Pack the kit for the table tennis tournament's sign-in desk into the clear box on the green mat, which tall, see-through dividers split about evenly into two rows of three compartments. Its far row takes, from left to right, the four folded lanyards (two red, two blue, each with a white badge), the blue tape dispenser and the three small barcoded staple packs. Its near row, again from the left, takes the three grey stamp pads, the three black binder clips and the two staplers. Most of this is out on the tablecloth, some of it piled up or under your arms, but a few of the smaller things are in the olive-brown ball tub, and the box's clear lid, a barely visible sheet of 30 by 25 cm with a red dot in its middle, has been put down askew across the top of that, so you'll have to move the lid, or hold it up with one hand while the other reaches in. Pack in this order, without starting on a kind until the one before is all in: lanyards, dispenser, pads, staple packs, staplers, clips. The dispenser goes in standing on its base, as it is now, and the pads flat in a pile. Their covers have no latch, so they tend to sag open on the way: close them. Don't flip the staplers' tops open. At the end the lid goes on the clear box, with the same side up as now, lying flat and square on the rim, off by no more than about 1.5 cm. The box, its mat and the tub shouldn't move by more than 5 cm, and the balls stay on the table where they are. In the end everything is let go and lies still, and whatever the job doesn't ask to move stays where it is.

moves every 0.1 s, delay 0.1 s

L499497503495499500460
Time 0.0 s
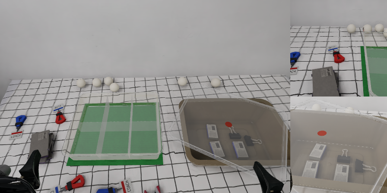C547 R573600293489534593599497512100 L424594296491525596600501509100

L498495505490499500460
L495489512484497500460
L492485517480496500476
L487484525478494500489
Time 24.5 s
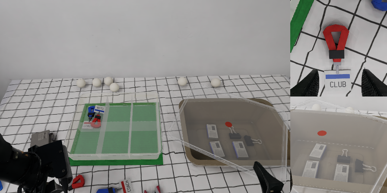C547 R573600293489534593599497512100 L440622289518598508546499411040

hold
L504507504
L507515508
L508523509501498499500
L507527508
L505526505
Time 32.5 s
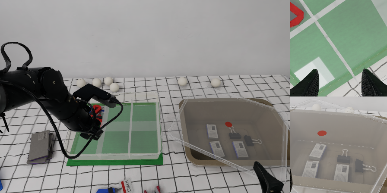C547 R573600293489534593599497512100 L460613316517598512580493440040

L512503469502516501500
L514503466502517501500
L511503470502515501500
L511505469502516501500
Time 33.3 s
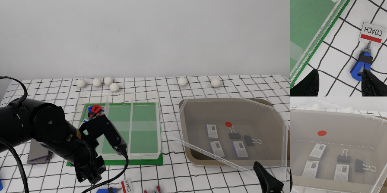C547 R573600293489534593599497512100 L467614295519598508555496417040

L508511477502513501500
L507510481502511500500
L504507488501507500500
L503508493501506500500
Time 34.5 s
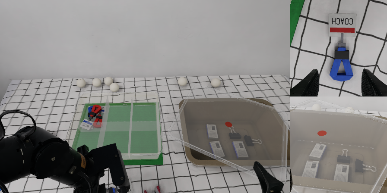C547 R573600293489534593599497512100 L470620287520598508535500406040

L501506497
L501506497
L501505497
L501505497
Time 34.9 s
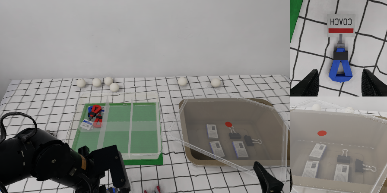C547 R573600293489534593599497512100 L470621286520598508535500406040

L500504498
L500503499
hold
hold
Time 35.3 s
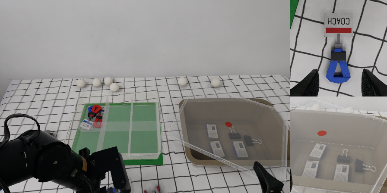C547 R573600293489534593599497512100 L470622286520598507535499406040

hold
hold
L505507503
L510514505
L511522506500501500500
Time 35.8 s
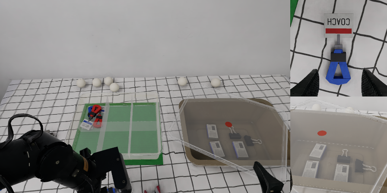C547 R573600293489534593599497512100 L471624286519598506535499406040

L510527506
L506526504
L503524502
L502517501
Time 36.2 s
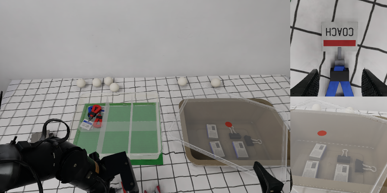C547 R573600293489534593599497512100 L473633288519598506535499406040

L501513501
L501507501500501499494
L501503500500501500494
L501500500500500500488
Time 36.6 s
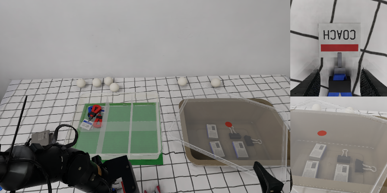C547 R573600293489534593599497512100 L474636288520598506533499406035

L500500501500499500488
L500500501500500500488
L500500501500500500488
L500499501501500500488
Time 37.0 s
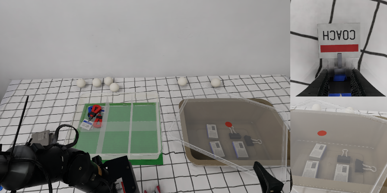C547 R573600293489534593599497512100 L474636288520598505534498406020

L500499501500500500489
L500499500500500500494
L500499500500500500494
L500492500500500500494
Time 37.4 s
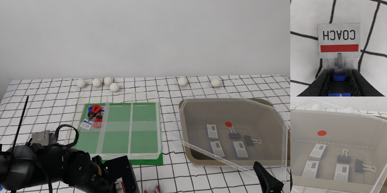C547 R573600293489534593599497512100 L474636288520598506534498406020

L500485500500500500504
L499471502500495500500
L498460503499489500500
L494453511499483501500
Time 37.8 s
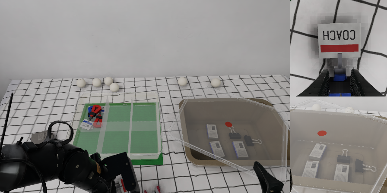C547 R573600293489534593599497512100 L474629288520598507538498408020

L490450517499480501500
L491466514499486501500
L494482507499493501500
L497493502
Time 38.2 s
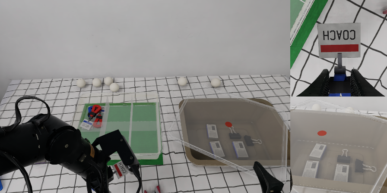C547 R573600293489534593599497512100 L472618292517598508552498415020

L499495501
L499496501
L500496502
L500497501
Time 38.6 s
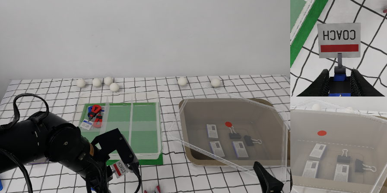C547 R573600293489534593599497512100 L472618292517598507553497415020

L500497501
hold
hold
hold
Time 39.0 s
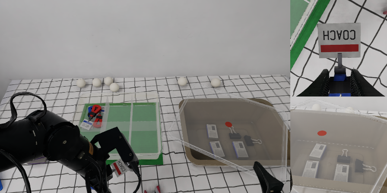C547 R573600293489534593599497512100 L472617292517598508553498415020

hold
L497494508500495500500
L494488516500490500500
L489487527500485501500
L486490534499482501500
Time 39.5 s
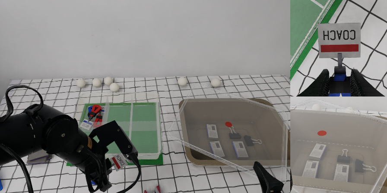C547 R573600293489534593599497512100 L471613297517598511560498420020

L488496527498486501500
L488500529498486501500
L486502532498484501500
L488502528498486501500
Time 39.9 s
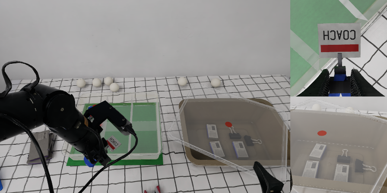C547 R573600293489534593599497512100 L466611308514598513574498433020

L487503531499485501500
L486503534499484501500
L488504529499486501500
L487504531499485501500
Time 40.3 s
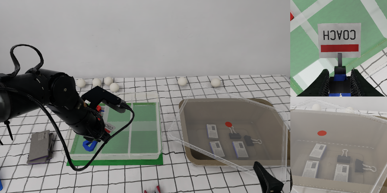C547 R573600293489534593599497512100 L462611319511598516585499447020

L486504534499483500500
L488504529499485500500
L488504531499485500500
L487505533499484500500
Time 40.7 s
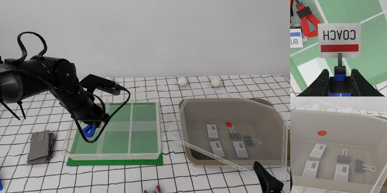C547 R573600293489534593599497512100 L459611329508598518592499462020

L488506529499486500500
L487508530499485500500
L486509533500483500500
L488509529500485500500
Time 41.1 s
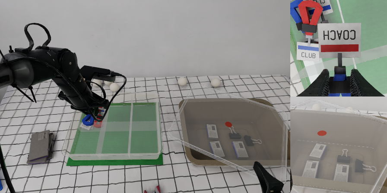C547 R573600293489534593599497512100 L455612340505598520598499479020

L489517527500484499500
L489524527500483499500
L493533520500488499500
L496536513501494500500
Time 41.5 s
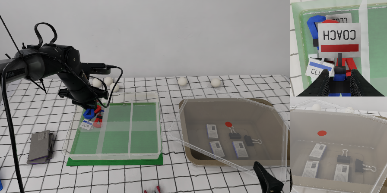C547 R573600293489534593599497512100 L451618348502598520600498497020

L500531507
L500526502
L501518500500500500514
L501512499500500500508
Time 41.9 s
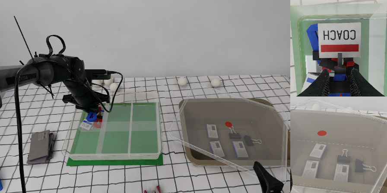C547 R573600293489534593599497512100 L451625350502598521600498499024

L501500499
L501491499
L501476498
L501462498
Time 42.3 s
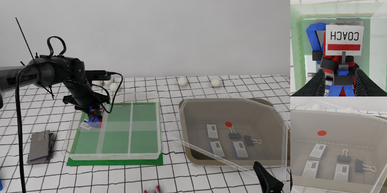C547 R573600293489534593599497512100 L451623350502598520600498499028

L500453499
L500451498
L499468497
L499485497
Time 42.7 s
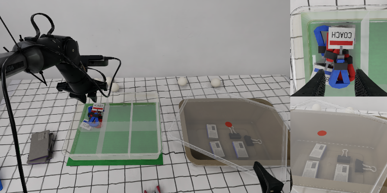C547 R573600293489534593599497512100 L451608350502598522600498499028

L499497498
hold
hold
hold
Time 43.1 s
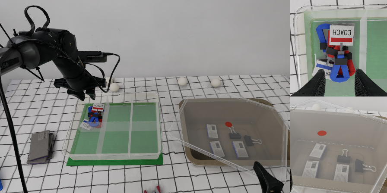C547 R573600293489534593599497512100 L451607350502598521600498499028

L494493496499499500539
L489486491499497500539
L479486482499494499524
L472489475499492499505
